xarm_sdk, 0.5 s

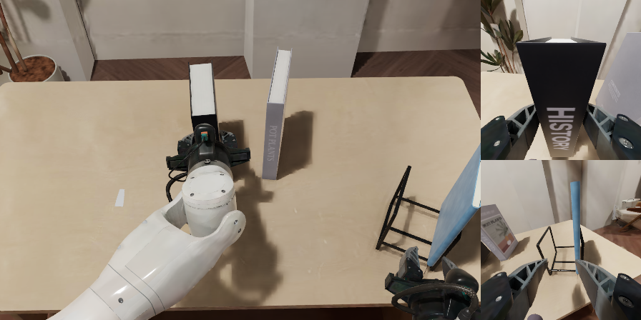R 448 -337 142, 92 -16 -36, -22 -96 -16, 51. L 672 49 139, 91 14 -39, 18 -98 4, 46. Camera 90 -61 831, 61 5 -79, 8 -100 0
right.set_servo_cartesian([448.1, -337.4, 141.8, -156.1, -66.9, -35.4])
right.set_gripper_position(511)
left.set_servo_cartesian([671.7, 49.0, 138.5, 173.6, -66.9, 15.9])
left.set_gripper_position(460)

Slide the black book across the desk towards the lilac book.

right.set_servo_cartesian([442.2, -357.4, 120.1, -167.3, -72.3, -29.8])
right.set_gripper_position(502)
left.set_servo_cartesian([685.8, 45.1, 127.9, 180.1, -67.8, 10.7])
left.set_gripper_position(13)
